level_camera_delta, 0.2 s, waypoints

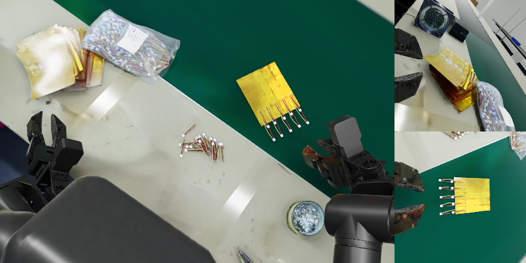R 277 1057 185, -21 87 45, 91 0 42, 23. L -369 1081 264, -24 45 86, 78 62 -11, 25. Camera 1164, 0 98 21, 100 0 0

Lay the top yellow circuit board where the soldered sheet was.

R500500500500500500501 L500506507503504519499
